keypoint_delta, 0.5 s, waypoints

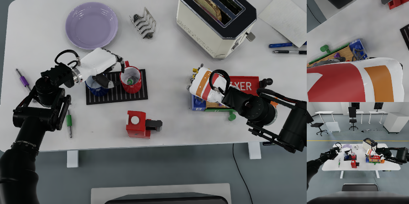R 150 910 270, -3 100 -2, -89 -1 45, 47, tips -51 100 197, -57 165 213, -55 106 159, -75 108 152, -96 111 146. L -105 945 341, 75 61 -25, 35 -4 94, 31, tips 34 110 188, 39 174 197, 42 129 142, 58 138 132, 77 146 123. Camera 1075, 0 97 26, 100 0 0

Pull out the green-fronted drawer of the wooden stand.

R557503476489500499515500507t500502500i500497500 L500500500498500496502500504t500501500i500499500r500500500
